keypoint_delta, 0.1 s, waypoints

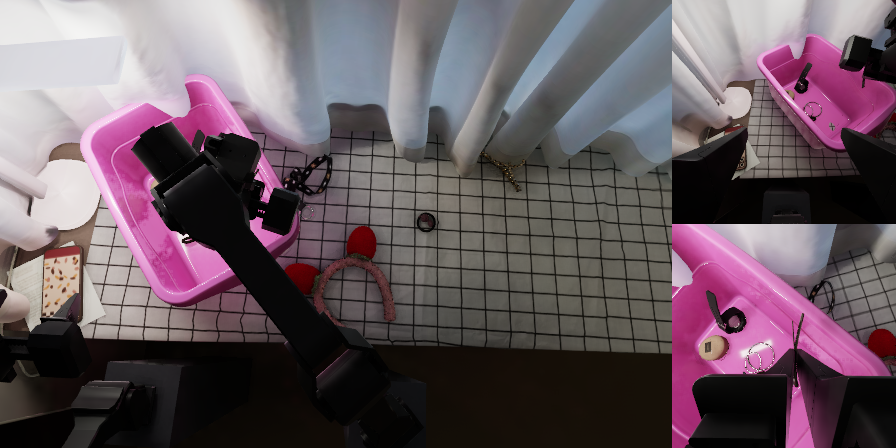R -142 648 242, 6 89 45, 95 9 -31, 1. L -353 521 55, 4 68 73, 100 0 -5, 86. Camera 859, 0 96 28, 100 0 0

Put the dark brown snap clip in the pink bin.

R451544505503502498495501501 L500499500
